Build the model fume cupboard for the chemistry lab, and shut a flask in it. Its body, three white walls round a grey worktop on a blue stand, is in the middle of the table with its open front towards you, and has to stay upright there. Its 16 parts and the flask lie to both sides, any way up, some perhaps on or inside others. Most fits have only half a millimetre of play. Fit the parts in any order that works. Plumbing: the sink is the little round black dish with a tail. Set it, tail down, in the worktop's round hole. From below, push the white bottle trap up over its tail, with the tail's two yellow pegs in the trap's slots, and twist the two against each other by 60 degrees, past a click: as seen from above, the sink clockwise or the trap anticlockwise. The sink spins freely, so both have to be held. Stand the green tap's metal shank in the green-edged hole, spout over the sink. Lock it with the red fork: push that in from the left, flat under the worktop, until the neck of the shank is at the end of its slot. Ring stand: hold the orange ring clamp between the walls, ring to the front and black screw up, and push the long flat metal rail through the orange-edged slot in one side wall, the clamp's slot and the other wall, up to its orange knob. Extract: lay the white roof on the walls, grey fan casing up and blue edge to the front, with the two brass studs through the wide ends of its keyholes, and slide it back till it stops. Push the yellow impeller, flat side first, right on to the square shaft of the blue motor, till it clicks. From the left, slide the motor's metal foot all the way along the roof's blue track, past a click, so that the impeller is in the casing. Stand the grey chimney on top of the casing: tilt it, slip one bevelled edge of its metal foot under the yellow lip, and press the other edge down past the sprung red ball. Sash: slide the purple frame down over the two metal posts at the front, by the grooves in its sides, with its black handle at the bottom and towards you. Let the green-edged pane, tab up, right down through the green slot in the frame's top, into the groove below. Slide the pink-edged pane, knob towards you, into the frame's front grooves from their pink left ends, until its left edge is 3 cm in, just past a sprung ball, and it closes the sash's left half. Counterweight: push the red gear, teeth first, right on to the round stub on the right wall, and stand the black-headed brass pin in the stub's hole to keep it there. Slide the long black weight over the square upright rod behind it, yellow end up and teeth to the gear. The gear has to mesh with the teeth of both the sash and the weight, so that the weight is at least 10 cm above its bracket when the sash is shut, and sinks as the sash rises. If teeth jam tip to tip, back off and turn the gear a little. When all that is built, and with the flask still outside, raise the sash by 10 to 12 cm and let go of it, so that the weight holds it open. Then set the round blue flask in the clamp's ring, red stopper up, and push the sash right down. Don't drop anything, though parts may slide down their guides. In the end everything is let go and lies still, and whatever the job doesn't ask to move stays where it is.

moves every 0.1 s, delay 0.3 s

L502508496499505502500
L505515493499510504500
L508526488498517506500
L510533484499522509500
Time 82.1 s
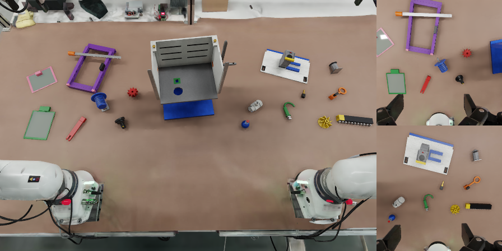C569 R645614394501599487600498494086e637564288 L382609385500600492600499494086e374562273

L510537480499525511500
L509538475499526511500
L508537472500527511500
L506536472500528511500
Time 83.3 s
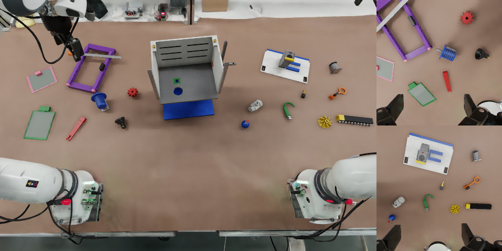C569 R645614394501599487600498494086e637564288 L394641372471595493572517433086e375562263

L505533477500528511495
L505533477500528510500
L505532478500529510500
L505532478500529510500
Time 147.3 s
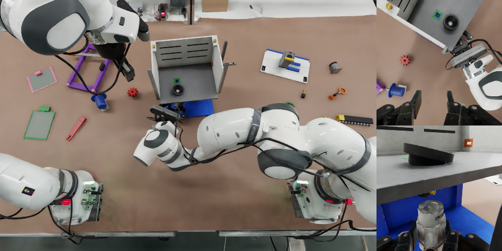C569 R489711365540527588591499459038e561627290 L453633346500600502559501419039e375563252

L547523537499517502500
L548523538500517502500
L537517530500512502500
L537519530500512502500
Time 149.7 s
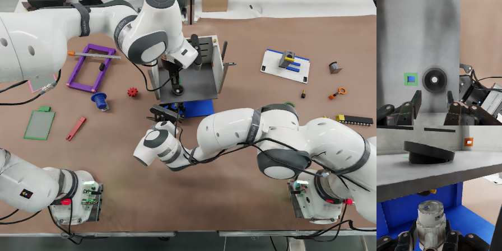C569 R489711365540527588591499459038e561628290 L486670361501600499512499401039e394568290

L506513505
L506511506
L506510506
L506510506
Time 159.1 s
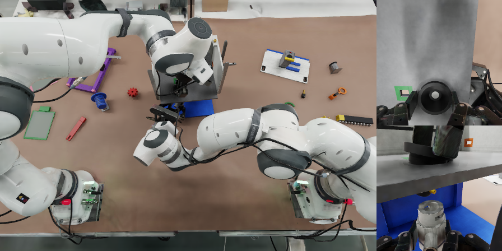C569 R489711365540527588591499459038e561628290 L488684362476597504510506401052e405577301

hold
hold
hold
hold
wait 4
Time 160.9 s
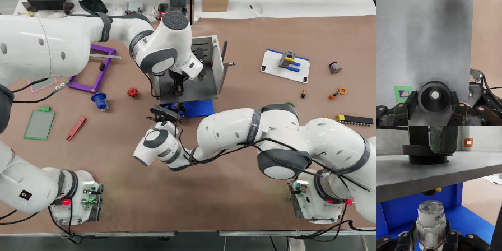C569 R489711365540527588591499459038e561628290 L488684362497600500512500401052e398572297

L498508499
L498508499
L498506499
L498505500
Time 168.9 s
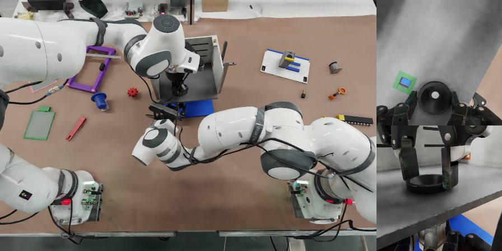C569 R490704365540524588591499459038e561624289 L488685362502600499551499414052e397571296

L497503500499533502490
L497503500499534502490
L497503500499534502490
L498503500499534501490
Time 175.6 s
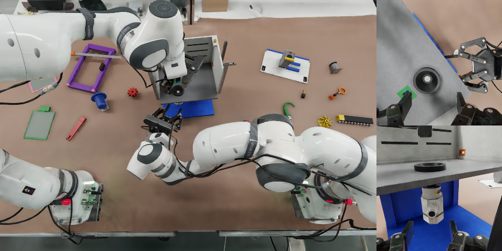C569 R484707352540523589591499459054e558630282 L483674360495600500451498413066e393569292

R498503497 L513482504501498496500
R498503497 L512484504501498497500
R498503497 L507489502
R499502498 L503495500
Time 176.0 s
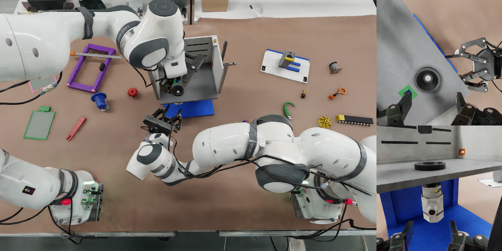C569 R484707352540523589591499459054e558631282 L484673360496600500451498413066e393568292

hold
L500502499
L500503499
L500503499
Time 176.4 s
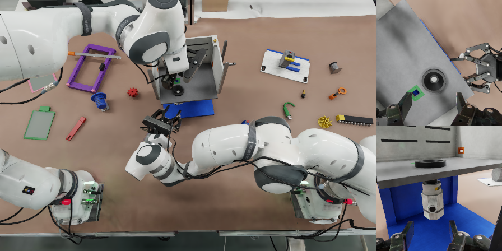C569 R484708351541523588591499458054e558632281 L486669361498600501451500413066e393568291

L500503499
L500503499
L500503499
L500502499
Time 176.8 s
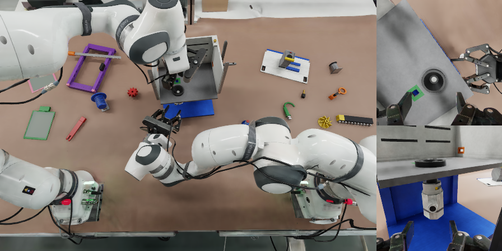C569 R484708351541523588591499458054e557633281 L486669361498600501452500412066e393568291

L500502499
hold
hold
hold
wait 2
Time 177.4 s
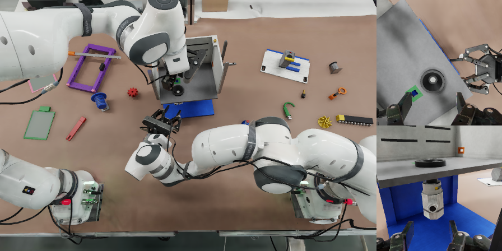C569 R484708351541523588591499458054e558633281 L486669361498600501452500412066e393568291

R509496490496499501500 L497489495500496499500
R517493480492498501500 L495478489500491499500
R525488471489496502493 L491467482500487499506
R531483465488495504493 L487458477501484500506
R535481464488494505493 L484453473501483501506
R540482465487494505500 L483453471501483501500
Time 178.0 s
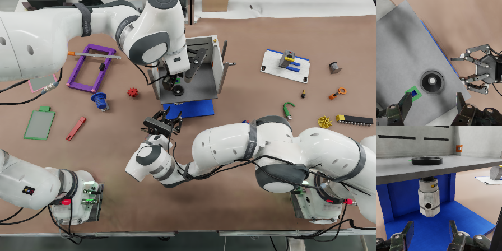C569 R486708347542528587591496458054e559626282 L487667359499600500458500409067e392567289

R544485467487494505500 L482456471501483501500
R546487469487494505500 L483458472501483500500
R538491479491495504500 L485470479500487500500
R541493485490495504493 L486470479500487500508
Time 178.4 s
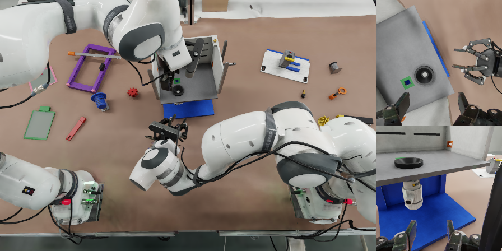C569 R493703336537541583592493462047e566609284 L484653352499600500474500403073e389565280

R545496488488495505493 L486469478500486500508
R550498488485495505494 L485464476500484500507
R541496493489497505500 L488471482500488500500
R543495499489496504500 L486471483500488500500
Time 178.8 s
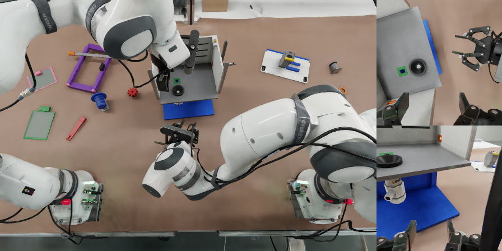C569 R502701330533550580594491467043e574595286 L481645347499600501487501401077e386563272

R545498504488496504500 L485472484500487500500
R549502506485495504500 L483470484499484500500
R541500506488496503500 L486475488499488500500
R542498509489496503500 L483478492500487499500
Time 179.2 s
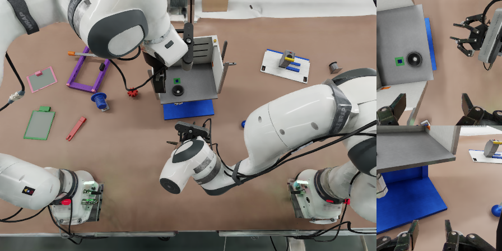C569 R514701328528562573595490472040e587582287 L478636341498600501502501400081e384562265

R543498509488495503500 L481480495500486499500
R546500509486495504500 L477482497499484499500
R538498508489496504500 L479487498499488500500
R540497510490496504500 L475492502500487500506
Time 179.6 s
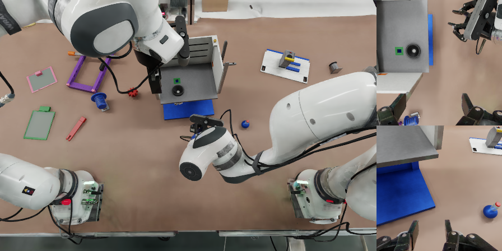C569 R526703331525572565596489476040e599574286 L474630338498600501516501401081e381562260

R541497510489495504500 L472497504500486500506
R545499511487495504500 L467500506500484499505
R537497510490496503500 L471500505500487499500
R539496512490496504500 L468503507500486499500
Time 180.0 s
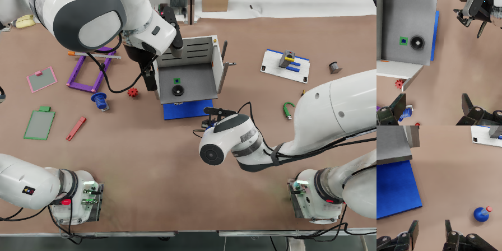C569 R537705333520580557598489481040e608568282 L469627338498600500529501404086e380562257

R539497511489496504500 L466506509500485500500
R543498512487495505500 L463509512500484500500
R535497511491497504500 L470508510501487499500
R536496512491497505500 L470508512501487499500
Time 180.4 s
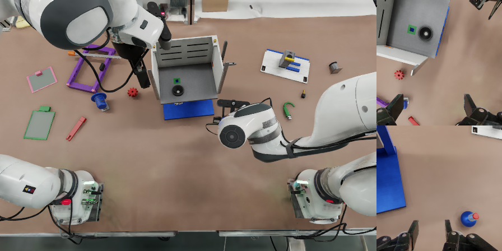C569 R548706337517586548598488486040e615565278 L462628341498600500540500409086e379563254

R537497511490496505500 L469509513502486499500
R541498512488495505500 L465510515502484499500
R533497511491496504500 L471508513502487499500
R535497512491496504500 L470508513502486499500
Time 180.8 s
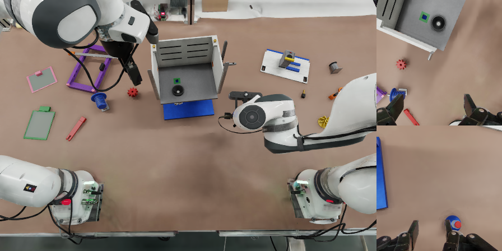C569 R560708340514592536599489491040e621563275 L453631345498600498554500416086e378563252

R535497512491496505500 L469508514502486499500
R540498513489495505500 L465509516502484499500
R532497512492497505500 L471507513502487499500
R534497513492497505500 L469508514502487499500
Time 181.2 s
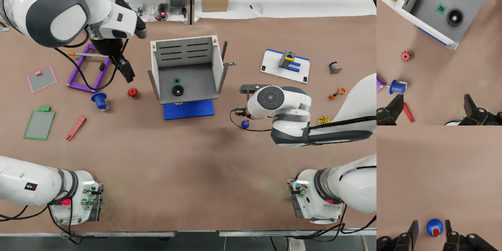C569 R570709343511596525599490495040e625562274 L445634348498600498564500423086e377563250

R534498512491496505500 L468508514503486499500
R539499514489495505500 L465510516503484499500
R531498511492496503500 L470507513503487500500
R532498511491497503500 L469507513502487500500
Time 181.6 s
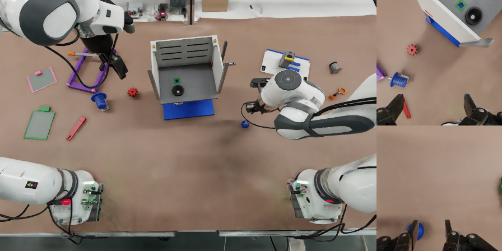C569 R582710346507599514600493499040e628562274 L437637352499600497574499433086e377563249

R532499511490496503500 L468508514502486501500
R537500514487496503500 L464509516503484501500
R530499515490497502500 L469507514503488501500
R532501518490497502500 L467508515503487501500
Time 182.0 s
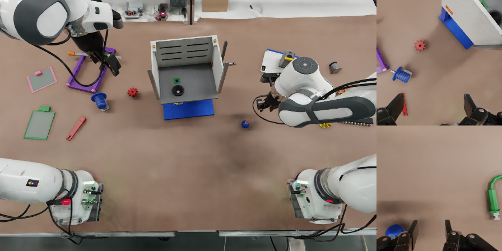C569 R594711349503600502600497504040e631562276 L428641357500600497584498446086e377563249

R534504520489497502500 L465508515503486502500
R540508521486496503500 L461509517503484502500
R533508521489497502500 L466507514503488503500
R535510523488497502500 L463508516502487503500
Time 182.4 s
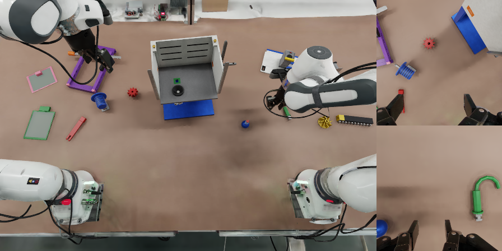C569 R604710351501600492600499508040e633562277 L422643360502600497590497456086e378563249

R536510523487497501500 L460509518502485503500
R537510522487497501500 L459510520502484503500
R533509522489497501500 L458512521502485503500
R527509520491498501500 L462512520502486503500
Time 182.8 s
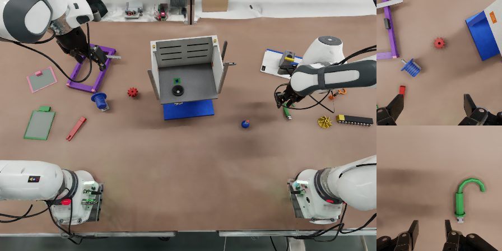C569 R616711354499598479599504512040e633564284 L412646364502600498596497472086e378563250

R520508516493499501500 L467512519501488503500
R515507514494499501500 L473510518501490503500
R512505512496499501500 L477509516500492503500
R509504511 L480507515500494503500
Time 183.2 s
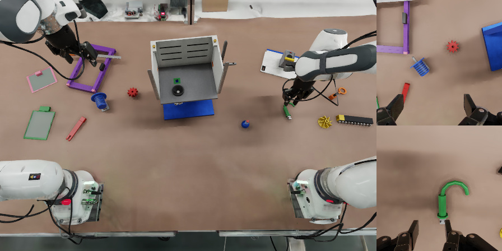C569 R624713357498595470599506514040e632566291 L403649368503600499599497486086e379563250

R506503509 L482506514500495503500
R504502508 L483505514500496503500
R504502508 L484505513501496503500
R504502508 L484505513501496503500
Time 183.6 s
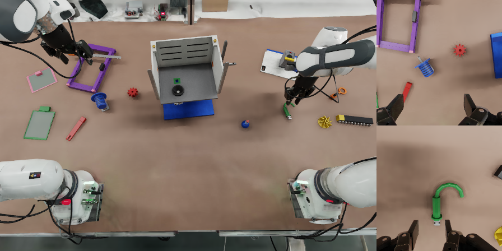C569 R626714359498594467599507515040e631567295 L398651371503600499600497495086e379563252

R504502508 L484505513501496503500
R504502507 L486504511500498503500
R503503505 L488504510500499503500
R501502503 L490503509500500503500
